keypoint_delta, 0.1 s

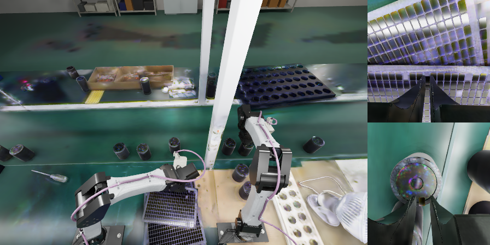R 331 748 448, 51 86 9, 21 -2 -98, 17. L -37 812 245, 5 92 38, 99 -1 -11, 5. Camera 852, -1 78 62, 100 1 0

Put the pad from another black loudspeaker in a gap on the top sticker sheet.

R500502501503500483496500515 L500500500496500501505500500
